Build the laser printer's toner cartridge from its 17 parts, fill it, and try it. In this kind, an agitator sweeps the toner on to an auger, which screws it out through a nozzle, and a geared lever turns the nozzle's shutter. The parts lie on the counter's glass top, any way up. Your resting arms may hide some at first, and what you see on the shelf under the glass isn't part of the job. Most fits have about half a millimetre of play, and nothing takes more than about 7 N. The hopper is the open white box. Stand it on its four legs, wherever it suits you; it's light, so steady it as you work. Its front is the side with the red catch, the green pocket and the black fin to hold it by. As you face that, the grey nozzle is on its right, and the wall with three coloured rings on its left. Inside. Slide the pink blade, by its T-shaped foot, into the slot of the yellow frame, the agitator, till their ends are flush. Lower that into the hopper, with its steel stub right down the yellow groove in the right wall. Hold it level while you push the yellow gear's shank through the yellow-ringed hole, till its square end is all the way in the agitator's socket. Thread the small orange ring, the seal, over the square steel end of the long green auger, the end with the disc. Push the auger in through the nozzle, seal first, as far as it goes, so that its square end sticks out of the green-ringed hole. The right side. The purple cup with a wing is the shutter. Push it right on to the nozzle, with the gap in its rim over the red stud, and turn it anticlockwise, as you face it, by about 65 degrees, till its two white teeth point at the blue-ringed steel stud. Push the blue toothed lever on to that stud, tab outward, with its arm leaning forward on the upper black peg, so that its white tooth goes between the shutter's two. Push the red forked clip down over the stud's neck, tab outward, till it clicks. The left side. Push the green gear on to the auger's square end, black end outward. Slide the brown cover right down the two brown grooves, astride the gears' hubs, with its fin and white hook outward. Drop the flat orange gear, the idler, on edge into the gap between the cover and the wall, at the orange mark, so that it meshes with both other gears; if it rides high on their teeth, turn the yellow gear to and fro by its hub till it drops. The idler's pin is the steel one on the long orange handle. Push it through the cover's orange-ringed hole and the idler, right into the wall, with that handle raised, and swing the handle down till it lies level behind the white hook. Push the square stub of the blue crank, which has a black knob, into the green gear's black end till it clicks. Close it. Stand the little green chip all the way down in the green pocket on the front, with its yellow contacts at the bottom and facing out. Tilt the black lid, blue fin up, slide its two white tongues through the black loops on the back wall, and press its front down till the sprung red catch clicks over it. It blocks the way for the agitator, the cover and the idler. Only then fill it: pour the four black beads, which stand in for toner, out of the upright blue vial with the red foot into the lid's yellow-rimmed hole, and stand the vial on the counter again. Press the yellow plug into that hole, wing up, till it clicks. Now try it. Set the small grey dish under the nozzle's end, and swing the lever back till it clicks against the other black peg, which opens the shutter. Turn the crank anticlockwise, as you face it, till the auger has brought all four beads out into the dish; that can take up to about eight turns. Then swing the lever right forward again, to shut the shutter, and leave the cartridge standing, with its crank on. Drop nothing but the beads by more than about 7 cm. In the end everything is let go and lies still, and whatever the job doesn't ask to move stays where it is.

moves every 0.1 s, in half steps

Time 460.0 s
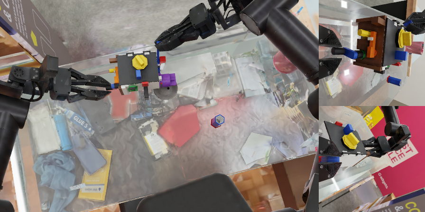C578 R497712341417544466491550586010e597668295 L461734314587548504510489401022e404682228

R501498496
hold
hold
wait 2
L476486497500500500505
L452472497500500502505
